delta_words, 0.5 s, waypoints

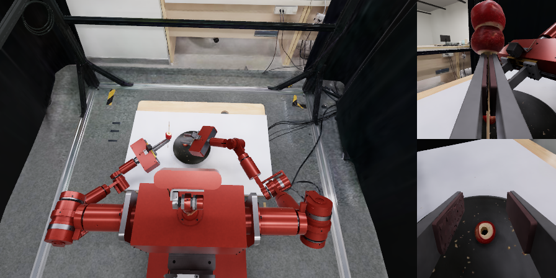R -109 1182 659, -77 51 38, 44 0 90, 40. L -190 1110 608, 81 -17 55, 56 -1 -83, 1. Camera 1257, 1 87 49, 100 -2 0

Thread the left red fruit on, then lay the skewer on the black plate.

R right 2 down 13 near 3 tipaway 0 open 1 L right 0 tipaway 0 close 1
